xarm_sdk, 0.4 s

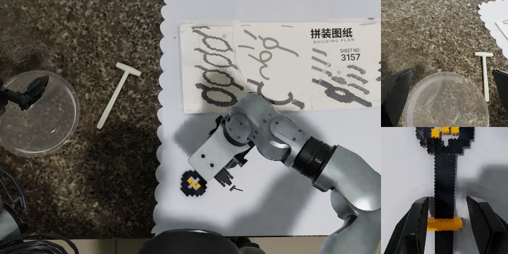R 258 -36 17, -21 23 -95, 72 70 1, 35. L 357 284 170, 73 -32 -60, -36 -93 7, 82. Camera 106 12 867, 23 1 -97, 2 -100 0
right.set_servo_cartesian([257.5, -35.9, 17.1, 179.3, -18.2, 134.3])
right.set_gripper_position(364)
left.set_servo_cartesian([357.1, 283.9, 169.6, 173.8, -52.9, -15.9])
left.set_gripper_position(850)

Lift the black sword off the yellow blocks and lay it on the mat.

right.set_servo_cartesian([255.0, -38.0, 12.5, 180.2, -18.5, 133.9])
right.set_gripper_position(357)
